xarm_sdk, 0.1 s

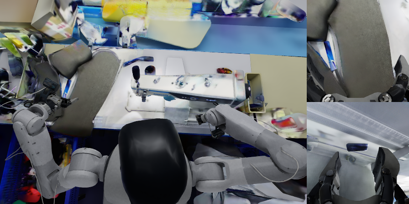R 298 -290 33, 16 8 -98, -44 90 0, 59. L 353 439 186, 76 -32 -57, -40 -92 -1, 126. Camera 30 -8 1149, 30 1 -96, 6 -100 1
right.set_servo_cartesian([298.2, -289.7, 32.7, -179.9, 10.4, -153.6])
right.set_gripper_position(396)
left.set_servo_cartesian([352.5, 438.7, 185.8, -179.3, -55.2, -24.0])
left.set_gripper_position(850)

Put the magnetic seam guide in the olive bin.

right.set_servo_cartesian([301.1, -290.6, 29.4, -179.8, 10.3, -153.6])
right.set_gripper_position(399)
